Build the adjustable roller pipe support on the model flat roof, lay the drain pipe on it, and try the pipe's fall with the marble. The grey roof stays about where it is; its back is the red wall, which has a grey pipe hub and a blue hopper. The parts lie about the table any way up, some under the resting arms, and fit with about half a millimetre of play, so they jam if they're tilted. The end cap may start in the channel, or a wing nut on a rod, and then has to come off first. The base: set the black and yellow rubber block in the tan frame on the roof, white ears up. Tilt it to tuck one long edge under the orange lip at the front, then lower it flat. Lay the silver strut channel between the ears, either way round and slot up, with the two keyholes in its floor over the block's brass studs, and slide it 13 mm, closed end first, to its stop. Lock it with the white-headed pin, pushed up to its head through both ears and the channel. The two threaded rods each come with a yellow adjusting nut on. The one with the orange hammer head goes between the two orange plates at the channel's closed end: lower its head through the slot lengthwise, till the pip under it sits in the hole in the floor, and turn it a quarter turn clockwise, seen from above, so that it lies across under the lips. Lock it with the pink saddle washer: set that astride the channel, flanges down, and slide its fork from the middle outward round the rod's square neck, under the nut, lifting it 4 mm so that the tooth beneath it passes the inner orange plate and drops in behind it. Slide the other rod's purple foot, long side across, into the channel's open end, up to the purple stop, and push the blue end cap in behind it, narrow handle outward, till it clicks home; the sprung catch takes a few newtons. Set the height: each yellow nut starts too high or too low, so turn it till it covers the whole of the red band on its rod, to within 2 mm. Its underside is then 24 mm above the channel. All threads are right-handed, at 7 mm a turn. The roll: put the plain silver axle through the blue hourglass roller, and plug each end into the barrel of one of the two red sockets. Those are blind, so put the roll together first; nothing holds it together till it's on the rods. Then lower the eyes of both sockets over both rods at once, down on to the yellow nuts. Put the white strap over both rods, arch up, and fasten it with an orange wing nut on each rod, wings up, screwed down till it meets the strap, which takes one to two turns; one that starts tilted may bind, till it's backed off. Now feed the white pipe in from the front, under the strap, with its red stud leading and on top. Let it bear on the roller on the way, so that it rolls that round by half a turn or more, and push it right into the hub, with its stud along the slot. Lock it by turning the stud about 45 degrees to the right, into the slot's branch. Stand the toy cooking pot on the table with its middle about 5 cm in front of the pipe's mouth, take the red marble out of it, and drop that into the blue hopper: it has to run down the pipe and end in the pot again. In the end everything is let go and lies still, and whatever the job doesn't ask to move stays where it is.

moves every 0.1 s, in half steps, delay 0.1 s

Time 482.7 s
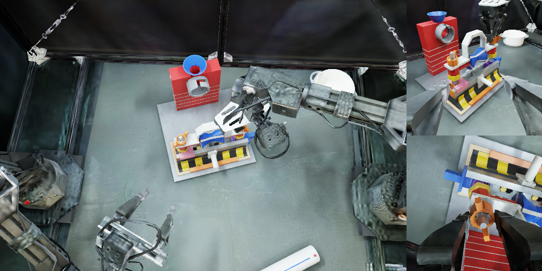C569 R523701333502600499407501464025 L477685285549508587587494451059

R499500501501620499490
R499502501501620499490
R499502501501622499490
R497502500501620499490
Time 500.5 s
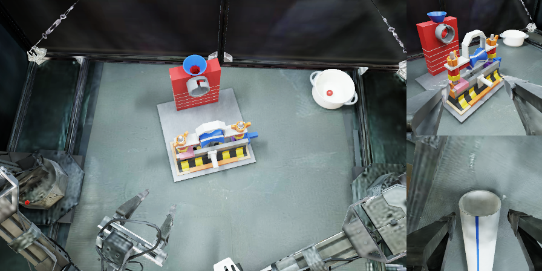C569 R526732237518598499458509590056 L477685285549508587587494451059

R507512502
R503506503
hold
hold
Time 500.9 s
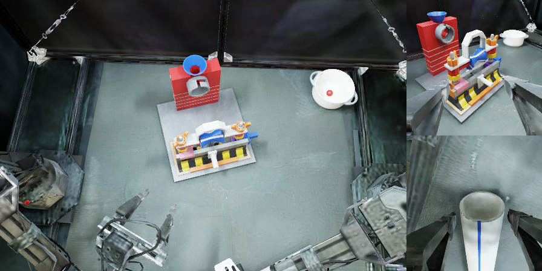C569 R526734237520598500458508590056 L477685285549508587587494451059

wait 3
R500500500499500501460
R499500499499500501460
R499498499500500500460
R499498501500500500460
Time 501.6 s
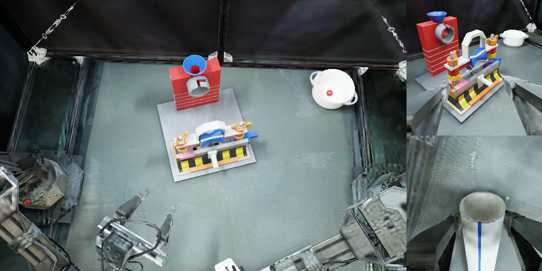C569 R527734237520598500458508590043 L477685285549508587587494451059

R499498499500500500460
hold
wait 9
R491468508498496504490 L483478502
R487436512497490506490 L467456503
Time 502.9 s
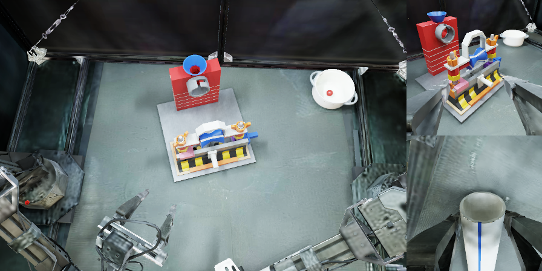C569 R526734237520598500458508590043 L476685285549508587587494451059

R485428522497476506490 L460448504
R484426530497468506490 L463452501
R487440539499462501490 L477472502
R488448543501460501490 L489488502
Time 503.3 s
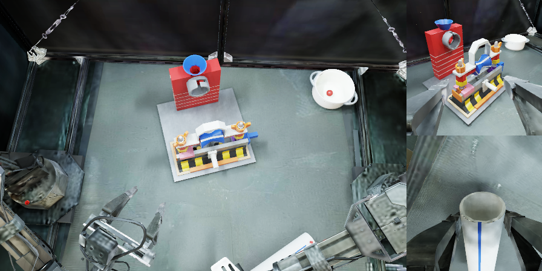C569 R525725240520598503441510580043 L471677284549508587587493451059

R486450545500458503490 L494496503
R488450543500458503490 L496496504
R488450543500458503490 L497496503
R488450543501458501490 L497498503
